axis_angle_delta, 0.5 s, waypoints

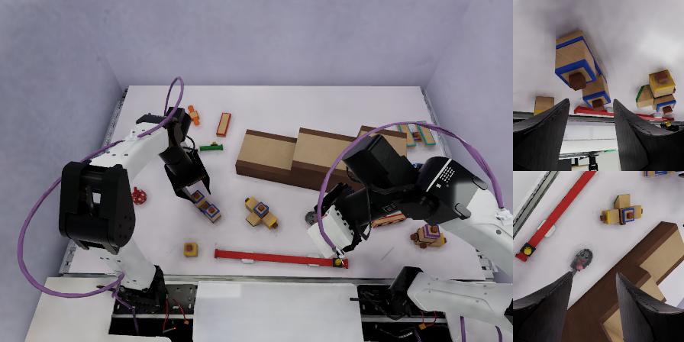R 126 -97 240, -4 60 -80, 72 57 39, 45. L 264 209 76, -5 -19 -98, 47 -87 15, 45. Camera -110 32 836, 51 2 -86, 1 -100 -2

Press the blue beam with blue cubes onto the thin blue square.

right position: 0.0 0.0 0.0; rotation: 0.71 -0.70 -0.06 0.3; gripper: 4.6
left position: 0.0 0.4 -1.2; rotation: 0.03 0.65 0.76 21.2; gripper: 4.5
